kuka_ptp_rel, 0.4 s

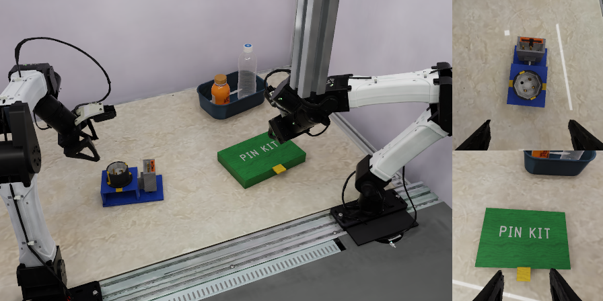R joints 54 59 46 -42 28 30, 219 -234 157, 67 12 -74, 23 -97 6, 49. L joints -13 101 91 -76 30 82, 309 236 177, -6 -50 -86, -99 11 1, 79. Camera -643 245 909, 72 -27 -64, -36 -93 -1

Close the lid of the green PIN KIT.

R: PTP_REL {A1 -0.02, A2 -0.02, A3 0.14, A4 0.10, A5 -0.17, A6 -0.05}
R: GRIP(49.7)
L: GRIP(79.7)
